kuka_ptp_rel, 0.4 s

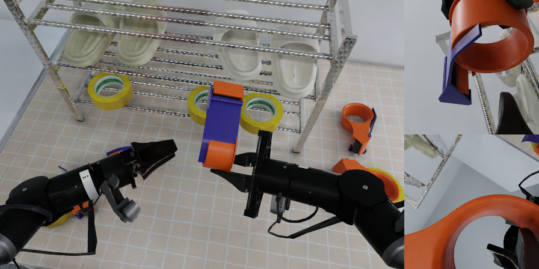R joints 26 83 -58 84 46 44, 271 17 275, 21 93 -29, -83 2 -55, 14. L joints -4 61 -32 73 -53 48, 275 113 288, 61 -79 -4, 23 23 -95, 36. Camera 13 2 768, 54 10 -84, 18 -98 0

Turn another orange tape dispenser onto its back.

R: PTP_REL {A1 0.23, A2 -0.24, A3 0.24, A4 0.17, A5 -0.59, A6 0.02}
R: GRIP(0.0)
L: PTP_REL {A1 -11.08, A2 1.08, A3 2.53, A4 -17.49, A5 9.22, A6 13.42}
L: GRIP(35.0)
